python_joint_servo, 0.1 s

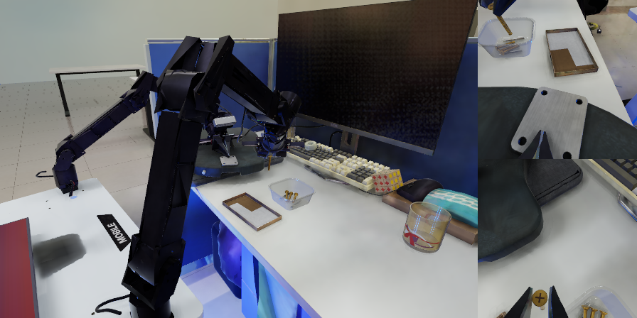R joints 15 108 80 -20 -23 -23, 472 -119 126, 48 52 -70, 71 -70 -3, 11. L joints -13 146 125 -69 63 92, 443 47 85, -21 -87 -44, -97 23 1, 0. Camera -101 -636 444, 60 69 -40, 75 -66 0
right.servo_j([0.257, 1.885, 1.405, -0.355, -0.403, -0.393])
right.gripper.move(0.011)
left.servo_j([-0.234, 2.552, 2.182, -1.211, 1.105, 1.597])
left.gripper.move(0.000)

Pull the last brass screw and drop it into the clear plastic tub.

right.servo_j([0.206, 1.921, 1.441, -0.444, -0.350, -0.412])
right.gripper.move(0.000)
left.servo_j([-0.233, 2.552, 2.144, -1.182, 0.984, 1.589])
